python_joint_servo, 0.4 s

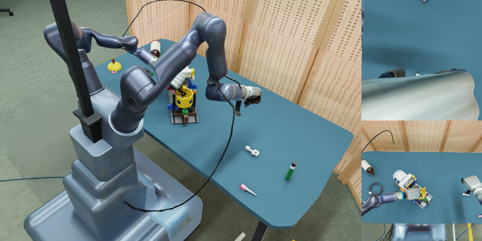R joints 93 -52 -52 -114 -41 58 1, 432 -311 201, -3 17 -98, 98 19 0, 57, tips -13 83 130, -27 130 150, -30 77 98, -43 78 81, -58 81 72. L joints -37 -98 -62 -80 -122 33 -66, 404 37 114, 23 -2 -97, 7 -100 4, 18, tips -3 93 114, 16 109 145, 17 78 90, 32 83 76, 51 85 69. Camera -399 -758 994, 52 50 -69, 70 -71 1
right.servo_j([1.624, -0.909, -0.902, -1.990, -0.715, 1.019, 0.019])
right.gripper.move(0.057)
right.move_thumb(-0.013, 0.083, 0.130)
right.move_index(-0.027, 0.130, 0.150)
right.move_middle(-0.030, 0.077, 0.098)
right.move_ring(-0.043, 0.078, 0.081)
right.move_little(-0.058, 0.081, 0.072)
left.servo_j([-0.646, -1.717, -1.074, -1.393, -2.136, 0.574, -1.155])
left.gripper.move(0.018)
left.move_thumb(-0.003, 0.093, 0.114)
left.move_index(0.016, 0.109, 0.145)
left.move_middle(0.017, 0.078, 0.090)
left.move_ring(0.032, 0.083, 0.076)
left.move_little(0.051, 0.085, 0.069)

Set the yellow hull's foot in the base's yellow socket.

right.servo_j([1.620, -0.953, -0.898, -2.005, -0.645, 1.064, -0.044])
right.gripper.move(0.026)
right.move_thumb(-0.012, 0.088, 0.125)
right.move_index(-0.027, 0.123, 0.149)
left.servo_j([-0.653, -1.682, -1.072, -1.429, -2.134, 0.563, -1.201])
left.gripper.move(0.024)
left.move_thumb(-0.003, 0.093, 0.113)
